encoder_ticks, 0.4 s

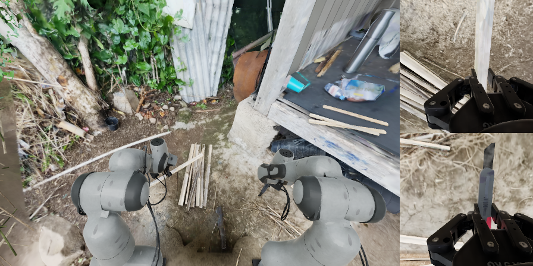R joints -19 9 10 -145 -3 153 34, 457 -384 68, 0 0 -100, 64 77 0, 25. L joints 1 11 -5 -137 2 147 49, 503 272 90, 0 0 -100, 80 60 0, 25. Camera -87 36 1141, 68 2 -74, 2 -100 -1
1827,2147,2157,399,2015,3791,2435,25,2058,2170,1989,491,2068,3723,2606,25

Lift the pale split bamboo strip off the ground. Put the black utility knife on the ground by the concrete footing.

1898,2261,2203,571,1957,3725,2373,0,2082,2196,1957,536,2086,3704,2856,0
